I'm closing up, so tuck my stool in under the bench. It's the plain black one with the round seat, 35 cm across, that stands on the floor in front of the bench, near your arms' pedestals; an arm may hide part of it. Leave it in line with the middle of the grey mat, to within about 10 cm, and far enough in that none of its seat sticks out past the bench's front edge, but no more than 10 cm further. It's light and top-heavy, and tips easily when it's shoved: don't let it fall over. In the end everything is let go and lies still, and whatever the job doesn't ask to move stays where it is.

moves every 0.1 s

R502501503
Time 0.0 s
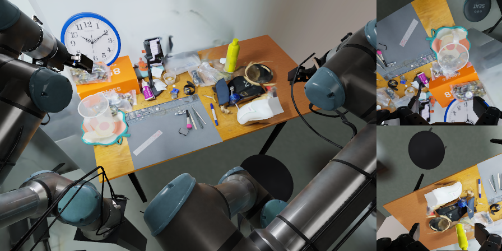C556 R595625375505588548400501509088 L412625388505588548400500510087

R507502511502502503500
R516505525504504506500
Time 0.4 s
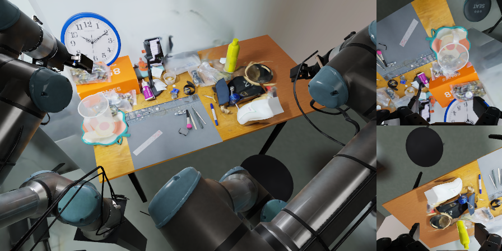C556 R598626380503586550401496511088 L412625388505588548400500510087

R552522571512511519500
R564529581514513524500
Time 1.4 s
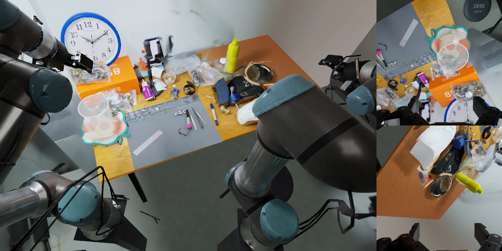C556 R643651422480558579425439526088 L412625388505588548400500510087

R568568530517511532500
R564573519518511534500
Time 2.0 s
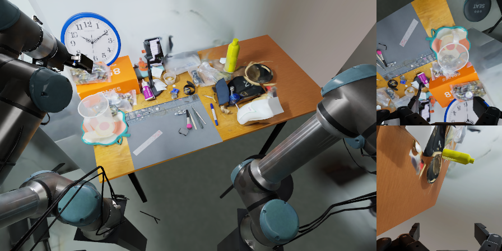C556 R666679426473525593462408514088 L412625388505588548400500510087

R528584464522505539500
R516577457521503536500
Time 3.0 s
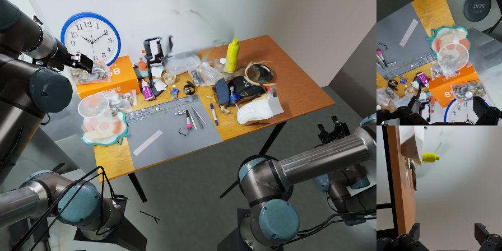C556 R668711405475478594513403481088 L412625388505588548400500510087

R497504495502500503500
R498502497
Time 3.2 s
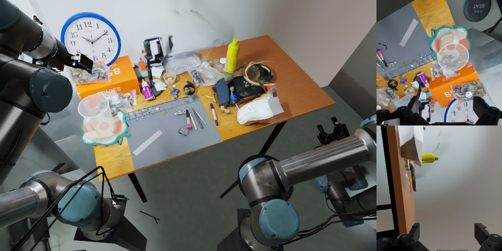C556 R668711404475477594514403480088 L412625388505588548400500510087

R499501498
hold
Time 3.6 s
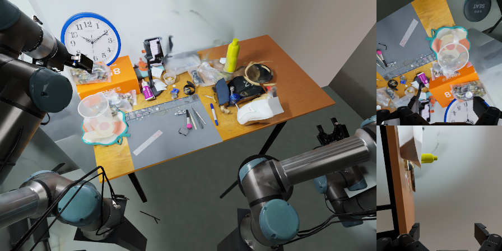C556 R667712403475476594515403479088 L412625388505588548400500510087

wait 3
R503501499
R511505495501501499500
R523510488502501499500
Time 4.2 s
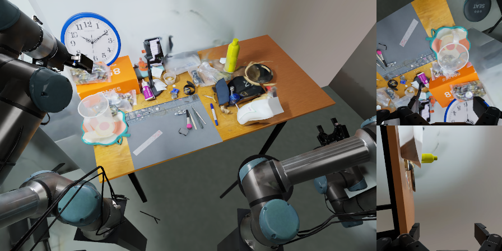C556 R668712403476476594515403479088 L412625388505588548400500510087

R537517479504502499500
R549526468506503499500
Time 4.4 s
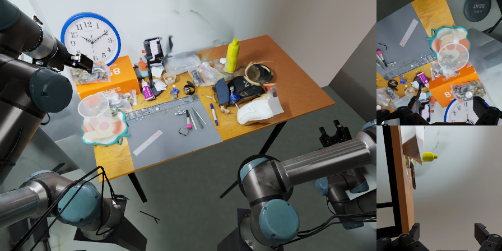C556 R672714401476475594514404478088 L412625388505588548400500510087

R559535456507503499500
R563546443508503499500
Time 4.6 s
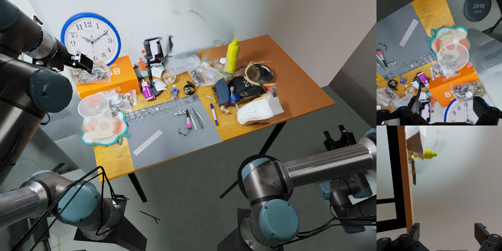C556 R679718396477472593514404475088 L412625388505588548400500510087

R562558430508502498500
R556570417508502497500
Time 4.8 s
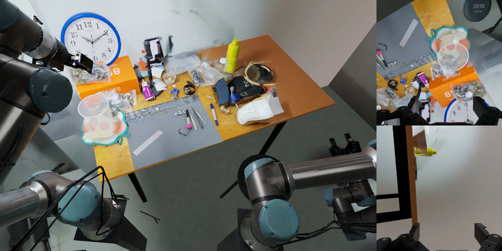C556 R686724388478469593512405471088 L412625388505588548400500510087

R545583407507501496500
R530568426505500496500
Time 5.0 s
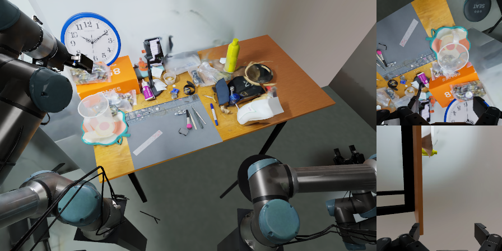C556 R692733377478466592511406468088 L412625388505588548400500510087

R517577421503499495500
R503588417501498494500
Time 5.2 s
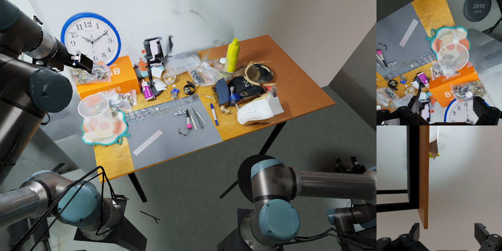C556 R694742367477465591509406466088 L412625388505588548400500510087

R490605408499497494500
R487586427499498495500
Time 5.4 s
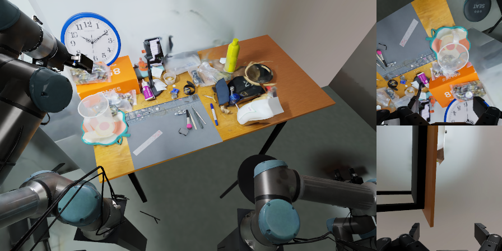C556 R694753357476466591507406466088 L412625388505588548400500510087

R474597426497497495500
R460606428494497494500
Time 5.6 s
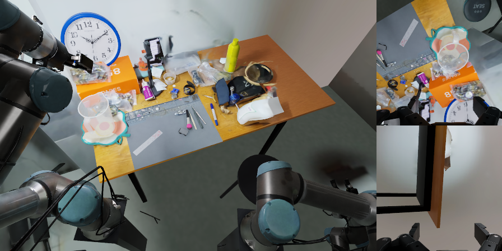C556 R691764348474467591505406467088 L412625388505588548400500510087

R465586444495498496500
R454598444492497495500
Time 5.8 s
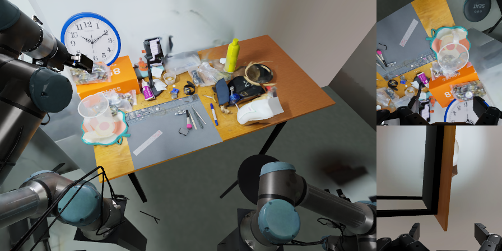C556 R686776340472470591504405470088 L412625388505588548400500510087

R444606447490498495500
R453585459491498496500
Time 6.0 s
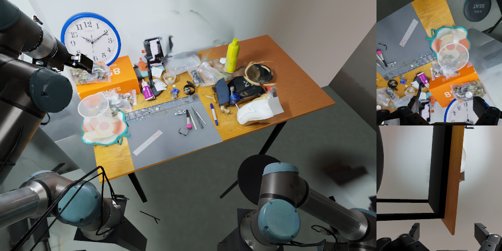C556 R680788334471474592502404473088 L412625388505588548400500510087

R444594461489498497500
R438598466487499497500
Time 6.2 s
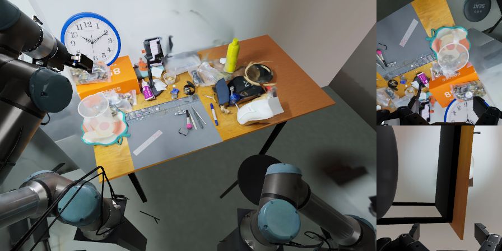C556 R673799330470478593501403477088 L412625388505588548400500510087

R432605469485499498500
R446583477487499498500
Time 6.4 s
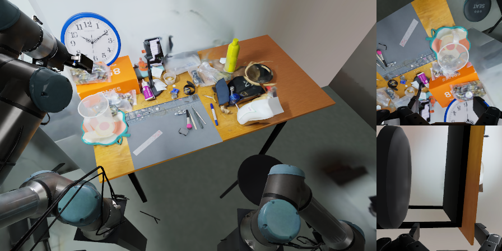C556 R665811326469484594500401483088 L412625388505588548400500510087

R446581482487500499500
R449574487487500499500
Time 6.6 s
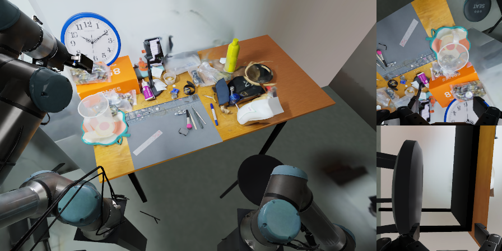C556 R659820324469489594500401488088 L412625388505588548400500510087

R451570490487501500500
R457561492489501500500
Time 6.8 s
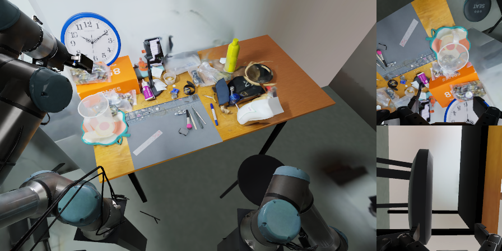C556 R653829323469494595500400493088 L412625388505588548400500510087

R468547495491501500500
R479531497494501500500
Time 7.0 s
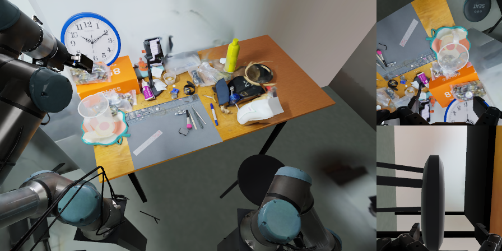C556 R648835322470498595500400498088 L412625388505588548400500510087

R488518499496500500500
R494509499
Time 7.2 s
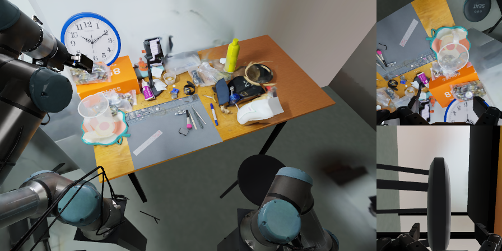C556 R646838322470499595500400499088 L412625388505588548400500510087

R498504499
hold
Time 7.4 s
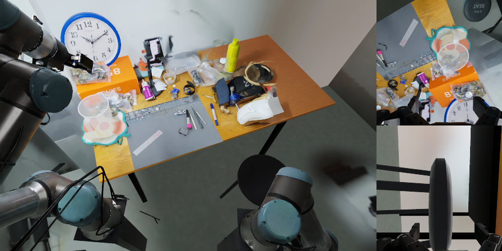C556 R646839322470500595500400500088 L412625388505588548400500510087

hold
hold
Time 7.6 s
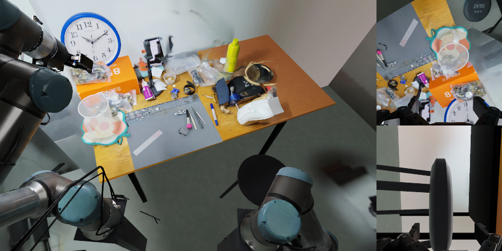C556 R646839322470500595500400500088 L412625388505588548400500510087

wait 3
R498500506
R496501512
R494502517
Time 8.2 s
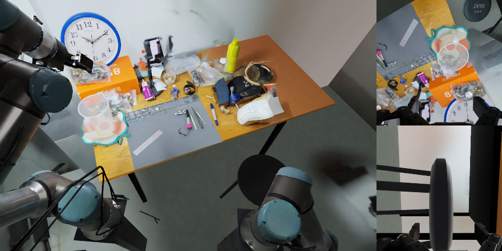C556 R646839323469500595500400500088 L412625388505588548400500510087

R494503521
R493504522
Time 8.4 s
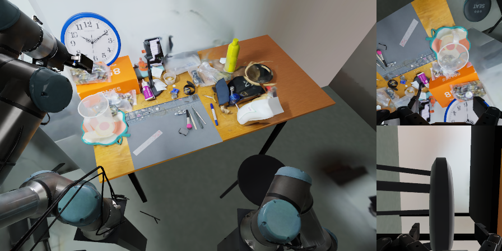C556 R645839325469500595500400500088 L412625388505588548400500510087

R493504523
R494503519
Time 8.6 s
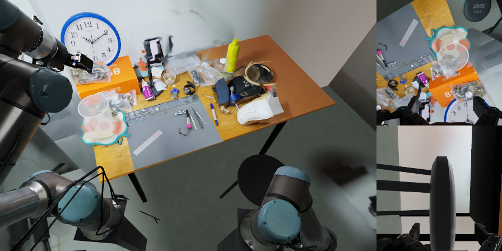C556 R644840328469500595500400500088 L412625388505588548400500510087

R493502519
R493501520
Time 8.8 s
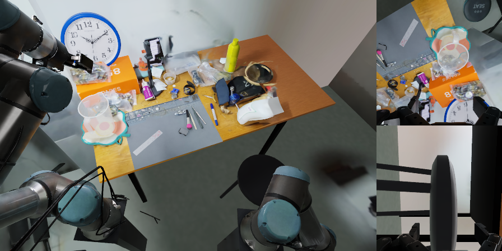C556 R644840330469500595500400500088 L412625388505588548400500510087

R492501521
R492500523
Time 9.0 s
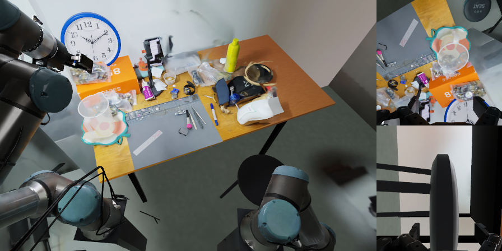C556 R642840333469500595500400500088 L412625388505588548400500510087

R493500523
R493500523
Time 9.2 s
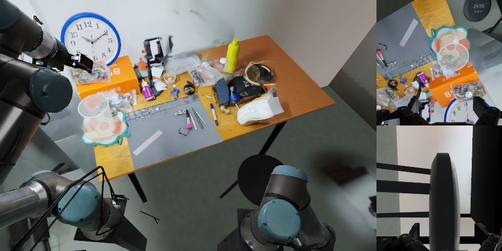C556 R642840336469500595500400500088 L412625388505588548400500510087

R494500520
R494499520
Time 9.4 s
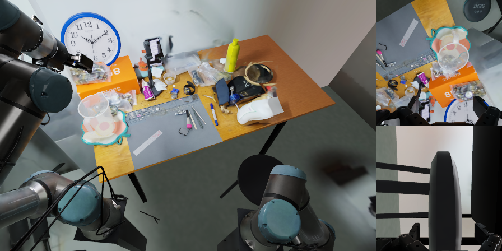C556 R641840338469500595500400500088 L412625388505588548400500510087

R494499521
R493499522
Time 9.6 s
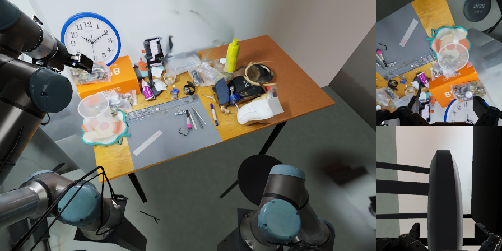C556 R640840341469500595500400500088 L412625388505588548400500510087

R493500523
R493500523
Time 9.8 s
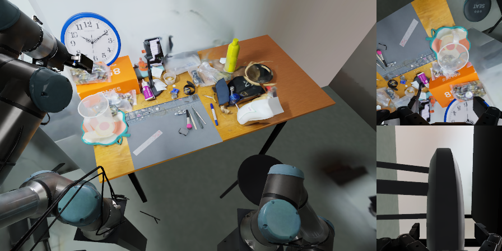C556 R639840344469500595500400500088 L412625388505588548400500510087

R493500523
R494500520
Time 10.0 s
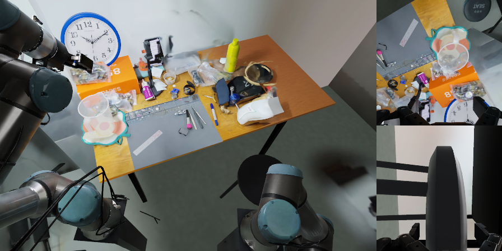C556 R638840346469500595500400500088 L412625388505588548400500510087

R495499516500500500460
R497498511500500500460
